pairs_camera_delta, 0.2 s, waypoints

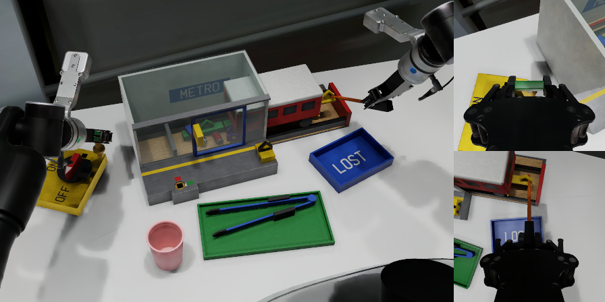R 297 -99 1107, -20 31 93, 89 -35 30, 15. L -260 -31 1110, 8 -1 100, 99 10 -7, 34. Camera 951, 0 -65 -76

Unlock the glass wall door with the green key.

R: position x=+26 y=-6 z=+5 rotation rx=+0.2 ry=+0.8 rz=+0.3 grip=-15 | L: position x=+29 y=+17 z=-16 rotation rx=+0.7 ry=-2.3 rz=-3.3 grip=-34
